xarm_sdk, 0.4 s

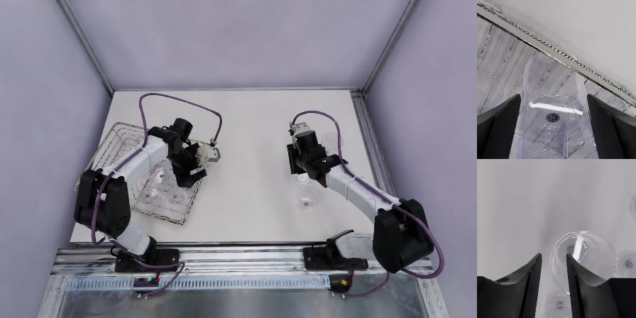R 305 -198 108, 66 11 -74, 21 -98 4, 29. L 269 181 95, 7 -31 -95, -96 -27 2, 73. Camera -177 5 960, 51 0 -86, -1 -100 -1
right.set_servo_cartesian([305.3, -197.6, 108.4, 177.0, -42.3, 14.3])
right.set_gripper_position(276)
left.set_servo_cartesian([268.7, 181.0, 95.1, 179.0, -18.6, -74.3])
left.set_gripper_position(692)

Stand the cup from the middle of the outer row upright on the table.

right.set_servo_cartesian([302.6, -195.4, 187.3, 185.8, -56.8, 6.6])
right.set_gripper_position(282)
left.set_servo_cartesian([266.1, 189.3, 184.6, 196.1, -28.4, -79.5])
left.set_gripper_position(303)
